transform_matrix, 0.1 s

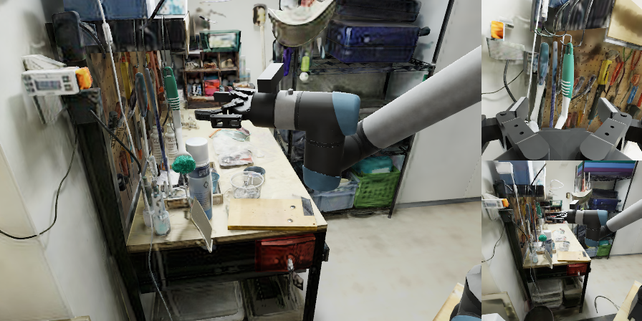R 583 199 406, 92 40 -3, 39 -91 14, 85. Camera 88 599 595, 63 -63 -46, -71 -70 -3
matrix: -0.032 0.395 0.918 0.583 0.140 -0.908 0.395 0.199 0.990 0.141 -0.026 0.406; gripper: 0.085

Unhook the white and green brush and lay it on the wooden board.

matrix: -0.029 0.397 0.917 0.584 0.140 -0.907 0.397 0.200 0.990 0.140 -0.029 0.404
